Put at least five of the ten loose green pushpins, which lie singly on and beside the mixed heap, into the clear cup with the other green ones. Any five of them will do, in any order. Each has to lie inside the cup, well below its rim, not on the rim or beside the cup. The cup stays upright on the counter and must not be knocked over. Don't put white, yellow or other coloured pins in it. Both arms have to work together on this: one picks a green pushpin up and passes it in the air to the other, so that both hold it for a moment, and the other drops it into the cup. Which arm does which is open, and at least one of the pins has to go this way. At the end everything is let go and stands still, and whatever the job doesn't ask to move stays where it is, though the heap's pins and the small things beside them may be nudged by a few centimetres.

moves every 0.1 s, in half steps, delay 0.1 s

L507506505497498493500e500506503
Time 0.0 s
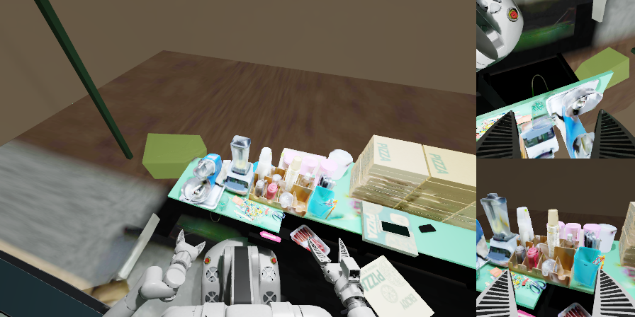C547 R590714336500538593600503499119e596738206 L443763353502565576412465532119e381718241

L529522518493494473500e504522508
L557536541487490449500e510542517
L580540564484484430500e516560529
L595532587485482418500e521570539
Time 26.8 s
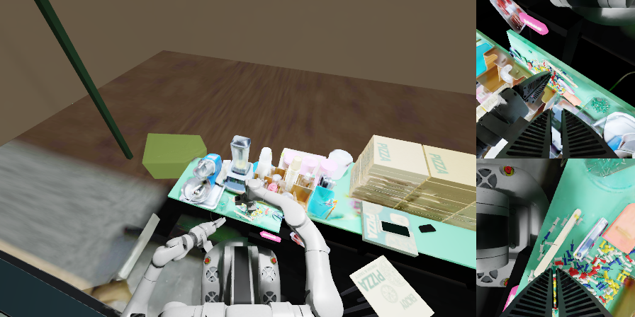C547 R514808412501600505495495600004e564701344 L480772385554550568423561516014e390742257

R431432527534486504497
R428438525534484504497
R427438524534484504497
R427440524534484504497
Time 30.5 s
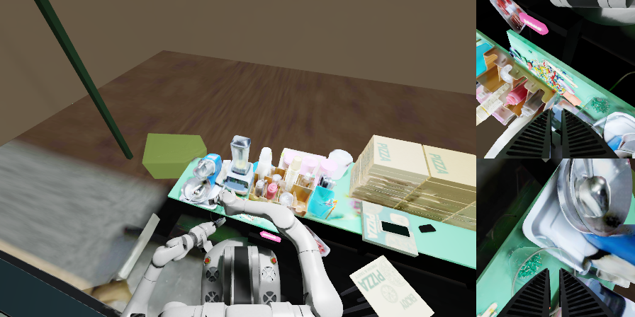C547 R469794433486583553476445580013e550702343 L480772385554550568423561516014e390742257

R511466488
R522432476496498499500
R552420483483498496500
R572428492474498491500
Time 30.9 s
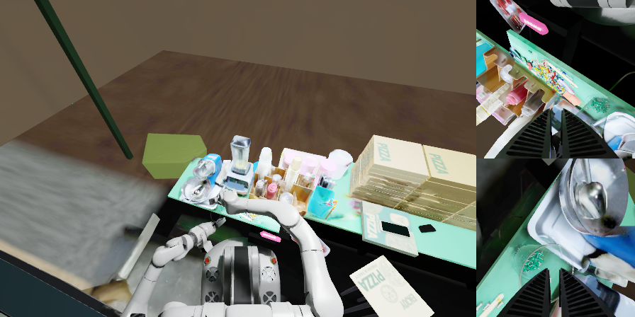C547 R472787429486586550474448581013e554697344 L480772385554550568423561516014e390742257

R549454503485498494500
R516476509
hold
hold
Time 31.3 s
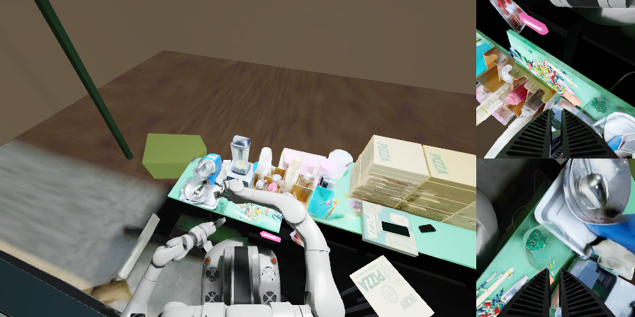C547 R479780429489590542471456585013e557689344 L480772385554550568423561516014e390742257

hold
R510508500497500500500e504500501
R534528500491500499500e514506500
R570552501483498496500e526512501
R603570497476498493500e536516501
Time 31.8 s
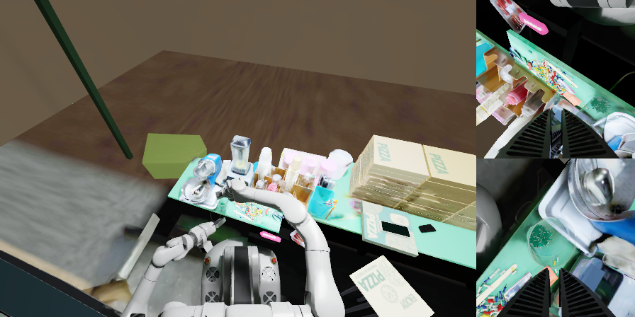C547 R484784428489592538470460587013e560690345 L480772385554550568423561516014e390742257

R625578491471496492500e544520500
R636574484471496492500e548520498
R642566476473496493500e551520497
R633552472476496493500e548518495
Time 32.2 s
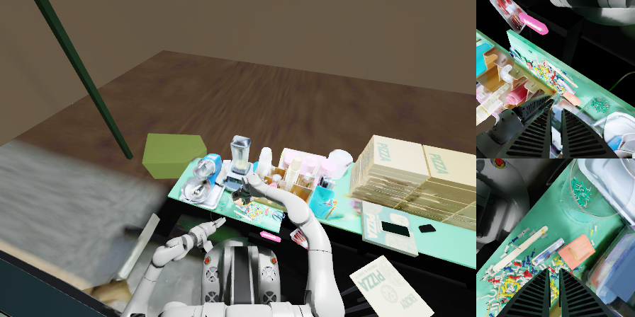C547 R510799426495598520465479591013e567693344 L480772385554550568423561516014e390742257

R609538475479496495500e535514496
R569522483488498496500e522510496
R525508493e511504498
R505504496
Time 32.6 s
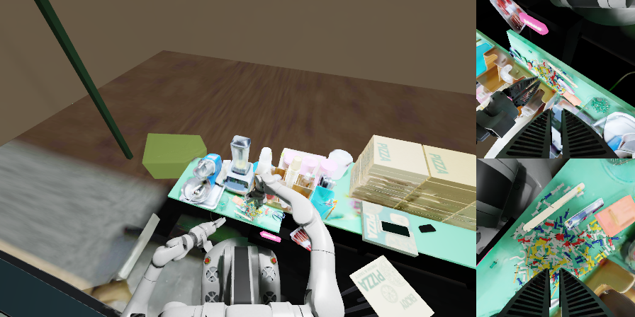C547 R528805421498600508463492593013e574695344 L480772385554550568423561516014e390742257

hold
hold
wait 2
R500506500
R500510500
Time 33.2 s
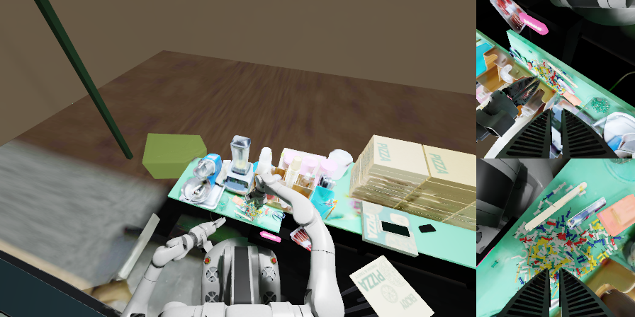C547 R529806421499600508463492592013e574695344 L480772385554550568423561516014e390742257

R502510501
R500510503
R500510503
R500510503
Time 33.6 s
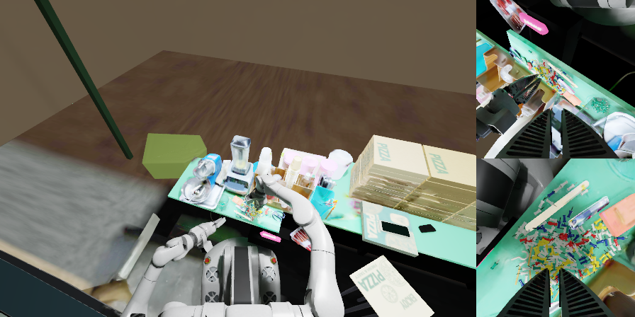C547 R529808420498600508463492593013e574696344 L480772385554550568423561516014e390742257

R500508503
R500508503
R500510503
R502510501
